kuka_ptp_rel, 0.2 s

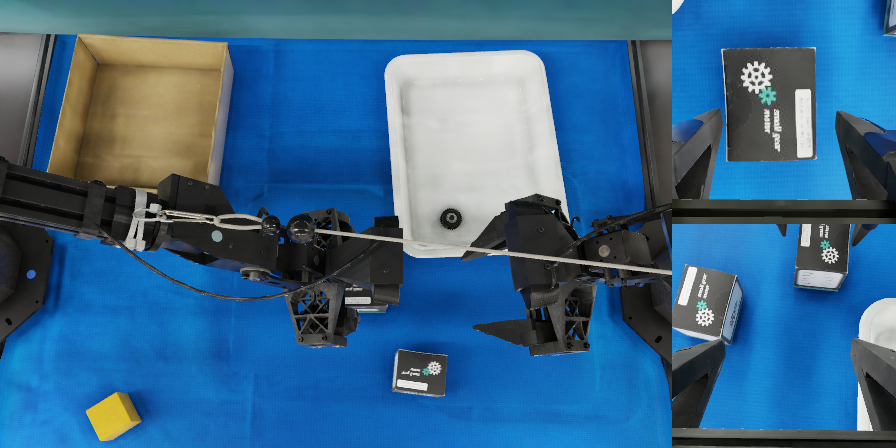R joints 7 -30 55 0 25 0, -33 -159 154, -6 64 -76, 99 11 1, 70. L joints -2 20 18 -1 25 -1, -17 -27 54, -1 -47 -88, -100 0 1, 61. Camera -164 -16 801, 30 2 -95, 3 -100 -1

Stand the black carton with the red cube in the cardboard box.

R: PTP_REL {A1 0.57, A2 -0.72, A3 0.30, A4 -0.69, A5 0.16, A6 0.96}
R: GRIP(69.5)
L: PTP_REL {A1 0.01, A2 1.65, A3 -4.81, A4 -0.07, A5 8.20, A6 0.02}
L: GRIP(62.0)
